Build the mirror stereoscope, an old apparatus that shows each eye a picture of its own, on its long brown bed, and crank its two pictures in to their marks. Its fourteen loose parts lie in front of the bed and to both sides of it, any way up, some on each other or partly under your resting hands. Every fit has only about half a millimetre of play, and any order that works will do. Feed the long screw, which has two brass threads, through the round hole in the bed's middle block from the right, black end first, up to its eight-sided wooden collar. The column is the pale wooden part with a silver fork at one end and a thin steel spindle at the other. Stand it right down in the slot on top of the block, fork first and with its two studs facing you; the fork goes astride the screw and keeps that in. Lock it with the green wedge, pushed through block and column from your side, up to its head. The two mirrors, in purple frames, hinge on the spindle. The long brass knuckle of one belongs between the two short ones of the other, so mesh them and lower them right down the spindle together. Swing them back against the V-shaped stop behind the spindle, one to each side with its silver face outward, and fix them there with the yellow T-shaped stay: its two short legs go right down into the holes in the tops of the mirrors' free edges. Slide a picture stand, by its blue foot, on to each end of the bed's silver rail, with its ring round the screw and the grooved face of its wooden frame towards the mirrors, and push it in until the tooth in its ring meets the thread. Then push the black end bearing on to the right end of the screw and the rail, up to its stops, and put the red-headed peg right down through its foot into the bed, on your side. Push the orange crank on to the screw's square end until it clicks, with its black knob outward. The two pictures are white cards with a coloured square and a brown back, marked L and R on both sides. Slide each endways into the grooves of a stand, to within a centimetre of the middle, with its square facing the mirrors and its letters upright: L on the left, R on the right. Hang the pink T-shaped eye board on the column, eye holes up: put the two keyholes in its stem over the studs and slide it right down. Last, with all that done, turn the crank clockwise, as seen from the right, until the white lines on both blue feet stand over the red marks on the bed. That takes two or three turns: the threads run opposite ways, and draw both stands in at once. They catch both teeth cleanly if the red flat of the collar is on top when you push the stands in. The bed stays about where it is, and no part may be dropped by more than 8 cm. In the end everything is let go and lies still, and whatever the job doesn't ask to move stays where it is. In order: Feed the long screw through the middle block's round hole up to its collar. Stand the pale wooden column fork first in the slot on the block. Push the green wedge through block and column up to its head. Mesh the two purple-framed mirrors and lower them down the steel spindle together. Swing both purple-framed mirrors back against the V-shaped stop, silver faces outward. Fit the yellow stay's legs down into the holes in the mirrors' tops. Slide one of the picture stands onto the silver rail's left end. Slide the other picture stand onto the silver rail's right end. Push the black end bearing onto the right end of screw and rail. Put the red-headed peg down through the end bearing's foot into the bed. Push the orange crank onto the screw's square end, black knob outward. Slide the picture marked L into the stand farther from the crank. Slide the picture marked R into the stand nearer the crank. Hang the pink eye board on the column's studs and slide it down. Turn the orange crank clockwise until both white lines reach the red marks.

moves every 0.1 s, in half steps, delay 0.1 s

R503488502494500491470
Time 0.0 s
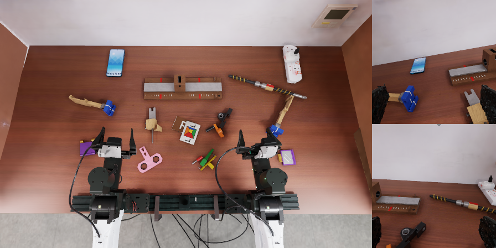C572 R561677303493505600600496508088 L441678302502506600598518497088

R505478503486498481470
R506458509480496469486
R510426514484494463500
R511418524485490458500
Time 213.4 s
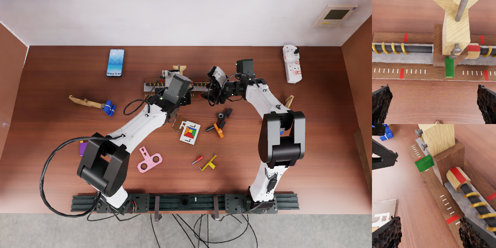C572 R520698351420556522540522589051 L487696349500576565600498504084

R562452472500520493500 L416502485489506498500
R568462471498522492500 L418502479489506498500
R570470467499522490500 L420504473488508497500
R566478467499522490500 L428506471488508497500
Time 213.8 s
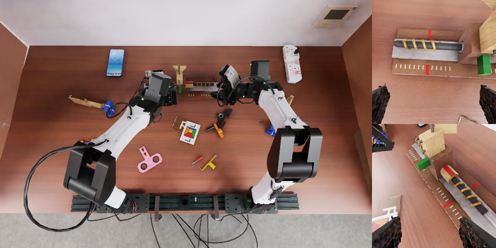C572 R530690347424557531549520585051 L472696347499578563600496506087

R563476463502522489500 L430506468489508495500
R563472456499524490500 L431508463489508495500
R561468452499524490500 L428508459490508493500
R561468449501526491500 L431508456493510493500
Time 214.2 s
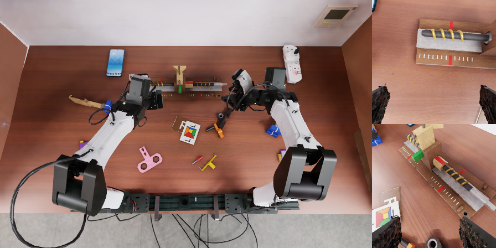C572 R540685340430559540559517579051 L459696341500580559600494508087

R561474445501526491500 L434510451493510493500
R559480441498528492500 L440512450491512492500
R558484438498528489500 L443512445492512490500
R553490435497530491500 L446514440495512489500
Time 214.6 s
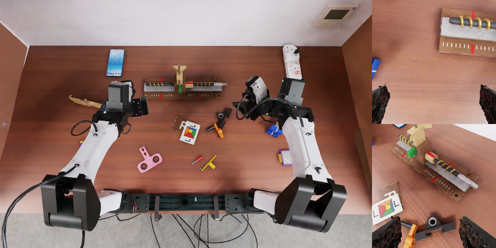C572 R550678331438560551570513570052 L447696334502582558599491509087

R553494435497530491500 L450514438496512488500
R547502440497528491500 L457514435499512487500
R540506447497526491500 L463518432502512487500
R534512453496524492500 L467518430503512485500
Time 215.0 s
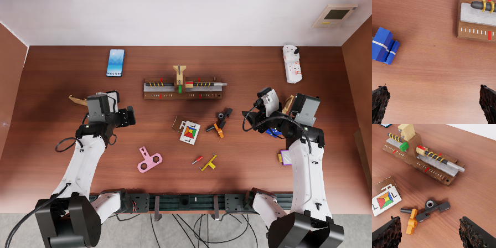C572 R557675320448561560580509560051 L436698323505582558599487510087

R524514468493516496500 L465522433506512487500
R516514484494510498500 L463524437508512488500
R509516494494506498500 L465524438510512492500
R507514497494504498500 L461522447513512494500
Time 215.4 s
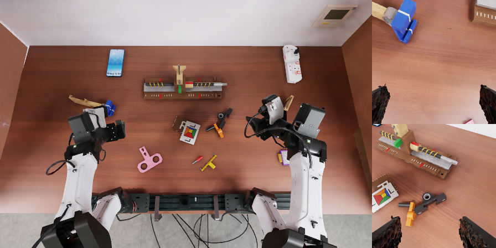C572 R560675316454562564584507554051 L427701311508580560597482512087

R507512497494504498500 L456524454515512496500
R506510499495504497500 L453524459516512498500
R506508499497504498500 L456524458518512502500
R504508498 L455524460522512507500
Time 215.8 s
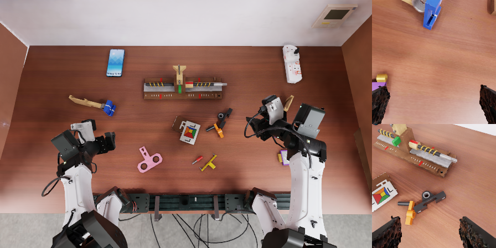C572 R561676316455563563584507553052 L417706302506577564597480515087

R501506498 L456524458523510508500
L459522453524508511500
L464522449524508514500
L470518451526508515500
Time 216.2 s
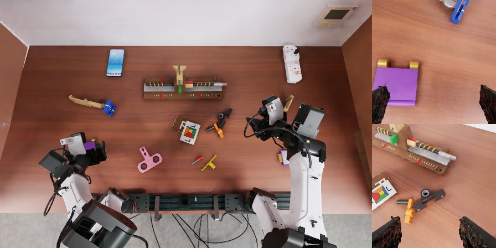C572 R561677315456564563585507552051 L406710293497570571597485519087

L487508472519512511500
L496504478518510512500
L494500477520506513500
L493504471520504513500
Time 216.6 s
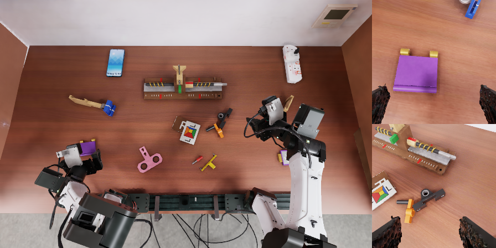C572 R561677315456564563585508552051 L401713286490565576598491520087

L493498478518504512500
L497496486517506511500
L501500498514506507500
L502506508514508504500
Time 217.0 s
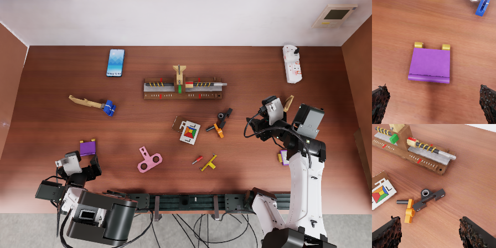C572 R561677315456564563585508552051 L398714281483560578597498523087

L504510512512506501500
L507512512511504498500
L508512513509502497500
L511510512508502491500
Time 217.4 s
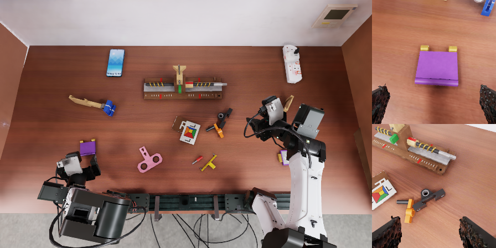C572 R561677315456564563585508552052 L396715282479556580597505522087

L513508509508504488500
L513506506505504489500
L511502505506504492500
L510500507507504493500
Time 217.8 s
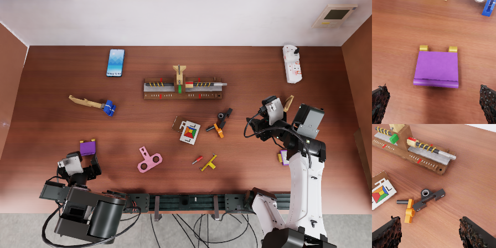C572 R561677315456564563585508552052 L396716283479555581597504523087

L510500507506504492500
L510500507506504494500
L507498504505504496500
L505498503
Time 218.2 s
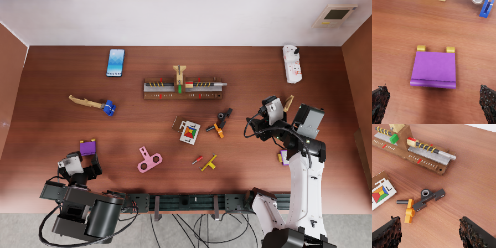C572 R561677315456564563585507552052 L397717283481555582598501522087

hold
hold
hold
hold
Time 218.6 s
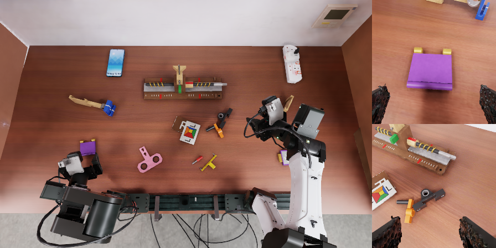C572 R561677315456564563585507552052 L398716284483553583598499521087

L480508516499502504500
L463516533500506507500
L465526542499506504500
L471532540
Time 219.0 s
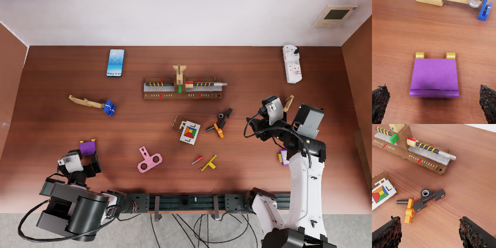C572 R561677315456564563585507552052 L395718287484552584598503517087

L478522526496498499500
L482520524495496497500
L478514526
L479512524
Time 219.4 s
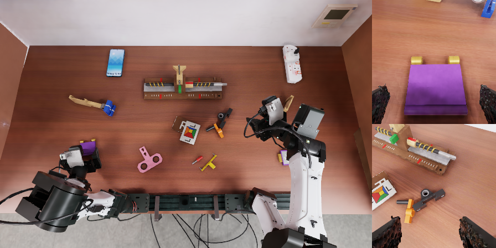C572 R561677315456564563585507552052 L394722292487552584599502514087

L482512519497494501500
L482510517499492502500
L482506512497494501500
L491508503497494498500
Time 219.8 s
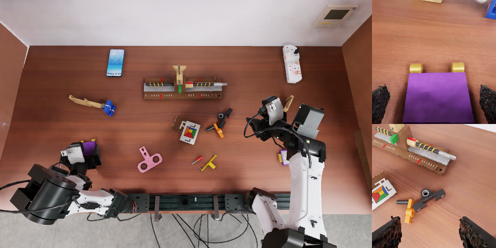C572 R561677315456564563585507552052 L393724295486552584599502514087

L494506498497494498500
L499508497497496498500
L503510495495496497500
L506510494494496498500
